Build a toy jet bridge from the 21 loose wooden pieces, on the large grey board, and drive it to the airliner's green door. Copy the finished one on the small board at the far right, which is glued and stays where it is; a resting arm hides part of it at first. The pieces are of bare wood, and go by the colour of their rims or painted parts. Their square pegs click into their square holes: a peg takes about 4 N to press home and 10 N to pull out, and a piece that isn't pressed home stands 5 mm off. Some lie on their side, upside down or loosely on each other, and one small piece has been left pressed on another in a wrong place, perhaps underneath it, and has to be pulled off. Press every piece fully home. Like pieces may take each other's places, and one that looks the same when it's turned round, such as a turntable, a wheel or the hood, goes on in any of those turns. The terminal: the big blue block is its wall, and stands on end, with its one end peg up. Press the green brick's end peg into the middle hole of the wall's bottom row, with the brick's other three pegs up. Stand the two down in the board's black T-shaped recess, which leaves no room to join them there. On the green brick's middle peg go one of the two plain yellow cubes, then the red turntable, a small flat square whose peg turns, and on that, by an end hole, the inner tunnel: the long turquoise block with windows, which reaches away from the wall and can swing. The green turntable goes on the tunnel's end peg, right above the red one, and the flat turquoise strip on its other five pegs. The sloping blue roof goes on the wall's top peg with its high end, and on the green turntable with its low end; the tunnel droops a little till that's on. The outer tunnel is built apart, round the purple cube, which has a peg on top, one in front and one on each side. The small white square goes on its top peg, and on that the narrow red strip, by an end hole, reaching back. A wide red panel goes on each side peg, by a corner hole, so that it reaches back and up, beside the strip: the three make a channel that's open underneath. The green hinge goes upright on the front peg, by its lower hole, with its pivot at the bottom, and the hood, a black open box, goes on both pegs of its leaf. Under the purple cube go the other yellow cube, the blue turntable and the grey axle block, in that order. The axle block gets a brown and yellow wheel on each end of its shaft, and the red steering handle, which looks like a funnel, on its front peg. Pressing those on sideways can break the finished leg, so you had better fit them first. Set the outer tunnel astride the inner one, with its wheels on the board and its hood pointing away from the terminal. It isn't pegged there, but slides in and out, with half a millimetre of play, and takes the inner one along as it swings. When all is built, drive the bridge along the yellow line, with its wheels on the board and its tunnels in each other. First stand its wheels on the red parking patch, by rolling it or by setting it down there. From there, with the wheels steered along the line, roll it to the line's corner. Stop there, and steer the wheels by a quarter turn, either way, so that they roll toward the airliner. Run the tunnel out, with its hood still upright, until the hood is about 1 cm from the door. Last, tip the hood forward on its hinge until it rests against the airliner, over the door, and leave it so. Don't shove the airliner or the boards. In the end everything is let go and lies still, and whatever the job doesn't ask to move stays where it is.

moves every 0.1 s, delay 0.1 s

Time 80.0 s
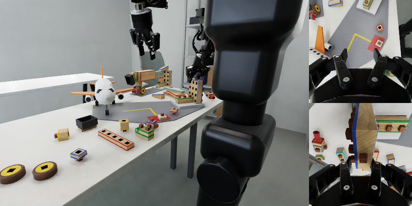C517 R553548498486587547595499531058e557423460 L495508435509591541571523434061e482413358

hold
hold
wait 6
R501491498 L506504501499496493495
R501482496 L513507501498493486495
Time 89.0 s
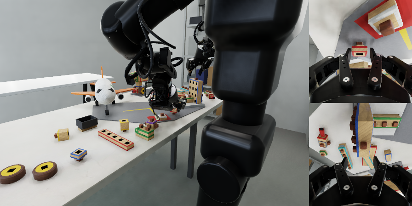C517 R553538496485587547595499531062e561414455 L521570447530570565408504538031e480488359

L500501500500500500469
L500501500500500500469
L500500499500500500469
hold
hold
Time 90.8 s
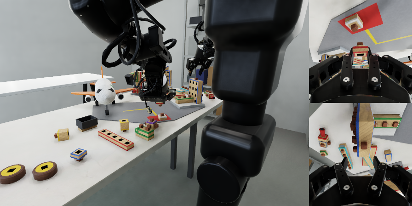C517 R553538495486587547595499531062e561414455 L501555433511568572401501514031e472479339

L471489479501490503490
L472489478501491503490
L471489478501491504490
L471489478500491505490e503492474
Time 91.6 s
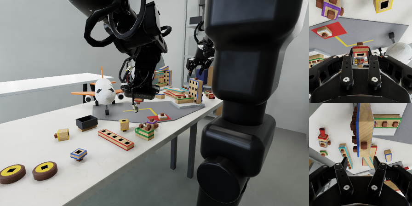C517 R553538495486587547595499531062e561414455 L478547415485567573401489490031e473470320

L473486476500493506490
L474486477500493507490
L474486477499493507490
L475485476499494507490
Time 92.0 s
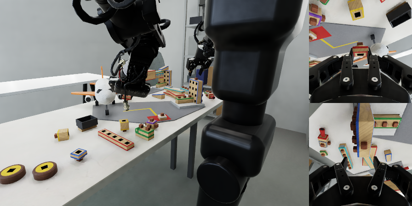C517 R553538495486587547595499531062e561414455 L468542406472566570404480480031e475464313

L474485477499495507490e509486480
L475485476498495507490e510486481
L476485475498495508490
L476484475498495508490
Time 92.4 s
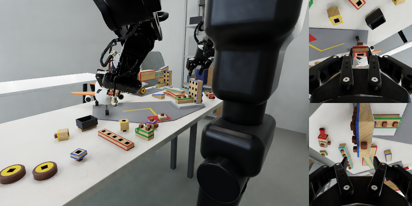C517 R553538495486587547595499531062e561414455 L457535396460564566408470474031e478457306

L476483476498496508490
L476481477497497509490
L477482477497497509490
L478482478498497509490
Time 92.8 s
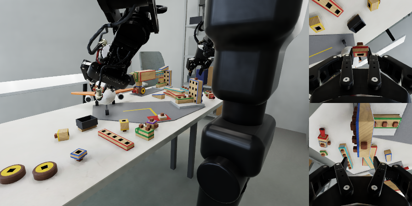C517 R553538495486587547595499531062e562413455 L447527385449560562415457471031e481449301

L479482479498498508490
R492490491496500505485 L488489487498499505490
R485480482492500511485 L495495495
R488482487494500509489 L500499501
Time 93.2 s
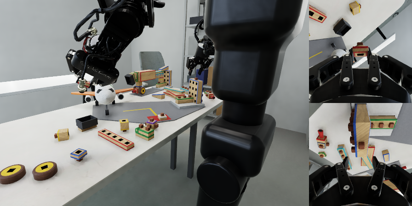C517 R550534492479588542595508531050e565410455 L442524381444558560418451471031e483445299

R489488482491503509500
R486490473487505511500
R482492468485507511500e516489502
R483496468485508510500e511494502
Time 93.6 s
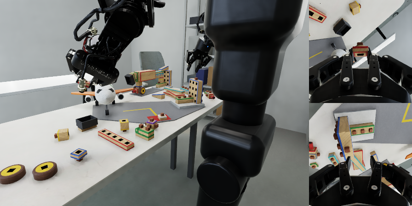C517 R545530481469591529594525522048e573404456 L442524381444558560418451471031e483445299

R483498470486509509500
R484499470485510508500
R484500470484510507500
R484501471484510506500
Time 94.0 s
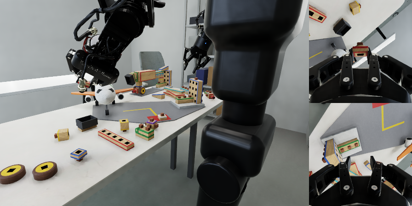C517 R538529469462591515592539502048e577403459 L442524381444558560418451471031e483445299

R484500473485511506500
R484500473485512506500
R484499474485512505500
R484499476485511504500 Le503503496
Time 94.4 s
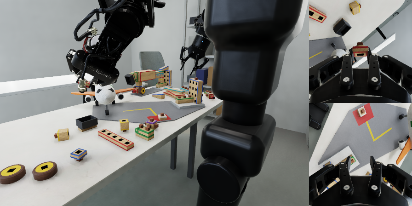C517 R531529458456590503587544477048e579405464 L442524381444558560418451471031e483445299

R483498478485512504500 Le503503496
R484498479485513503500 L502503498
R483498480485512503500
R483497481485512503500 L499498501
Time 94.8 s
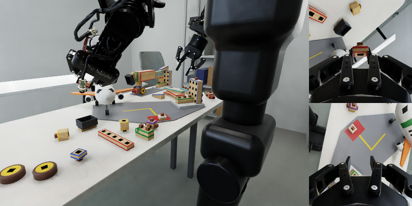C517 R523527449450586492577540450048e579409469 L442524381444558560418451471031e484445299

R484497482485513502500
R484497483485513502500
R484496485485513502500e502513514
R484496486486514502500
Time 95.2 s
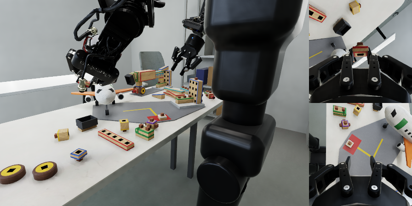C517 R517526443446583485566531432048e579413473 L442524381444558560418451471031e484445299

R484496488486514501500
R485496488485513501500
R485496490486514501500
R486497491486514500500
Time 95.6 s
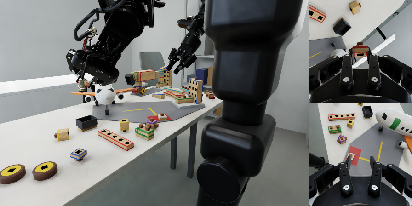C517 R511524439441578480550516415048e580417477 L442524381444558560418451471031e484446299

R485497492486514500500
R485497493486514500500
R486497494486514499500
R487497496486514499500
